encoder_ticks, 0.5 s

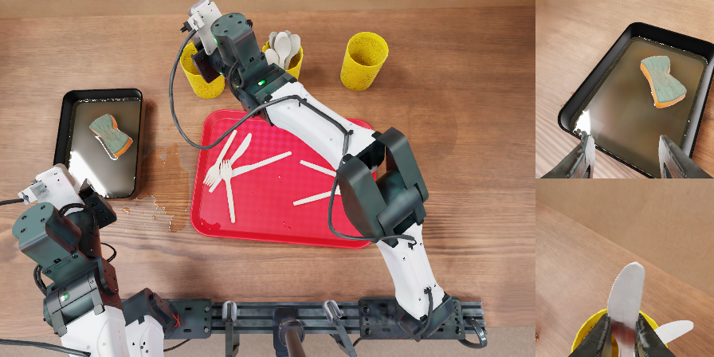R joints 38 134 109 4 -1 -3, 532 162 186, 73 58 -36, 63 -78 3, 15. L joints 30 34 22 -18 1 1, 232 377 162, 76 41 -52, 47 -88 0, 41. Camera 55 30 790, 29 0 -96, -2 -100 -1
2482,3575,3290,2091,2036,2018,15,2388,2437,2295,1846,2062,2062,41

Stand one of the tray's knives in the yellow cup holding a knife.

2486,3600,3254,2124,2045,2020,0,2388,2437,2295,1846,2062,2062,41
